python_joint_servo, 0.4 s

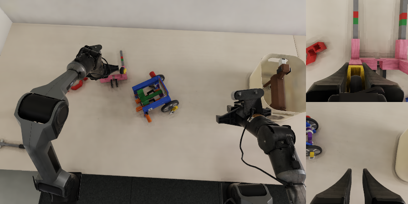R joints 5 57 -38 9 37 -13, 261 -250 200, 60 13 -79, 21 -98 -1, 16. L joints -15 116 -79 9 45 -29, 427 239 67, 25 9 -97, 23 -97 -3, 20. Camera -3 0 878, 37 2 -93, 6 -100 0
right.servo_j([0.083, 0.996, -0.659, 0.159, 0.645, -0.219])
right.gripper.move(0.016)
left.servo_j([-0.254, 2.025, -1.373, 0.160, 0.783, -0.513])
left.gripper.move(0.020)

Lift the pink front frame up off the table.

right.gripper.move(0.015)
left.servo_j([-0.302, 1.883, -1.347, 0.337, 0.599, -0.191])
left.gripper.move(0.000)
